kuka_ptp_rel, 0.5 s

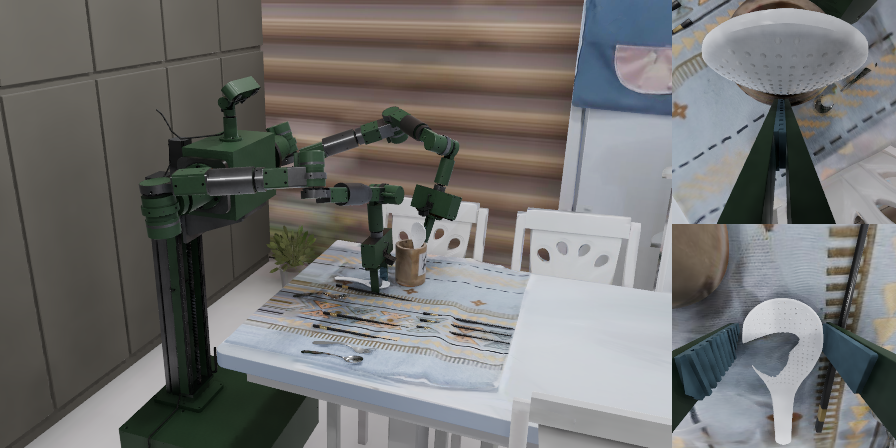R joints 5 106 -18 -60 99 75 78, 458 40 13, 9 0 -100, -5 -100 0, 70. L joints -20 75 22 -67 -135 78 79, 562 162 129, -18 -30 -94, -85 53 -1, 0. Camera 951 -1674 851, -33 88 -34, 94 35 0

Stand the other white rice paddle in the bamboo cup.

R: PTP_REL {A1 -0.02, A2 -0.02, A3 0.03, A4 0.02, A5 -0.07, A6 0.01, A7 0.03}
R: GRIP(49.7)
